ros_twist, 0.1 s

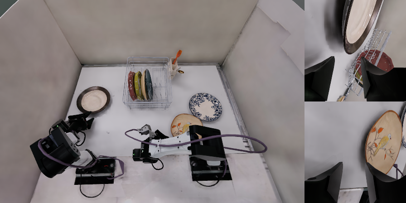R 121 -71 58, 71 -27 -65, 35 -67 65, 41. L 280 381 56, 87 -5 -49, 50 7 87, 47. Camera -105 8 852, 52 -2 -86, -3 -100 0

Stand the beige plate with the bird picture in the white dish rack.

right_twist: {linear: {x: -0.012, y: 0.030, z: -0.025}, angular: {x: 0.02, y: 0.01, z: 0.02}}
right_gripper: {position: 0.042}
left_twist: {linear: {x: 0.000, y: 0.000, z: 0.000}, angular: {x: 0.00, y: 0.00, z: 0.00}}
left_gripper: {position: 0.047}
